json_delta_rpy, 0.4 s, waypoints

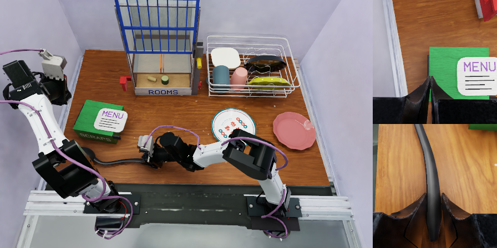R 170 205 19, 7 91 -41, 100 -8 0, 21. L 337 465 216, 76 -13 -64, -17 -99 0, 0. Camera -168 68 934, 49 -3 -87, 1 -100 5

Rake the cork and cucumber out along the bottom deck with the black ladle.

{"right": {"position": {"x": -4.2, "y": 3.8, "z": 1.7}, "rotation": {"roll": 1.4, "pitch": -0.5, "yaw": 2.4}, "grip": 0.00}, "left": {"position": {"x": 0.0, "y": -0.1, "z": 0.2}, "rotation": {"roll": -0.1, "pitch": 0.0, "yaw": 0.0}}}
